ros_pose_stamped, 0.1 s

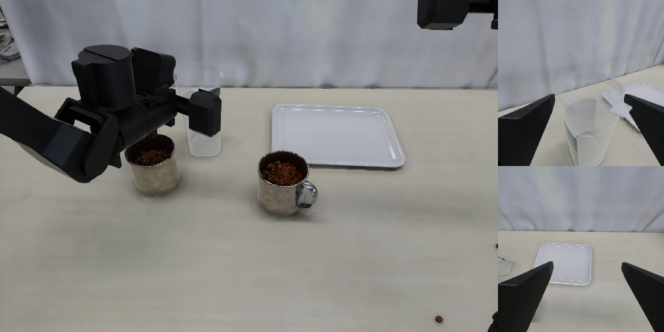R 349 -304 290, 75 1 -66, 0 -100 -1, 86. L 423 65 150, 86 -48 -16, -48 -87 0, 86. Camera -82 -20 465, 70 -2 -71, -2 -100 1
right_pose: {position: {x: 0.3489, y: -0.3043, z: 0.2897}, orientation: {x: -0.910, y: 0.005, z: -0.414, w: 0.006}}
right_gripper: {position: 0.0859}
left_pose: {position: {x: 0.4228, y: 0.0651, z: 0.1499}, orientation: {x: 0.738, y: -0.191, z: 0.627, w: 0.162}}
left_gripper: {position: 0.0859}

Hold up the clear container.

right_pose: {position: {x: 0.3488, y: -0.3043, z: 0.2899}, orientation: {x: -0.910, y: 0.005, z: -0.414, w: 0.006}}
left_pose: {position: {x: 0.4455, y: 0.0519, z: 0.1243}, orientation: {x: 0.735, y: -0.193, z: 0.629, w: 0.163}}
left_gripper: {position: 0.0860}
